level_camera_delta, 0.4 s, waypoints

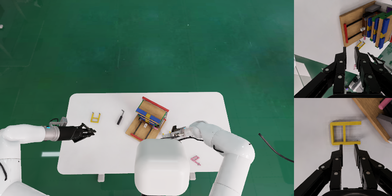R 184 1296 411, -18 96 22, -27 -27 93, 20. L -288 1100 368, 54 79 29, 51 -58 63, 15. Camera 1393, 1 88 47, 100 -1 0

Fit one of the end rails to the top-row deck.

R489578511500499498499 L500500500500500500501
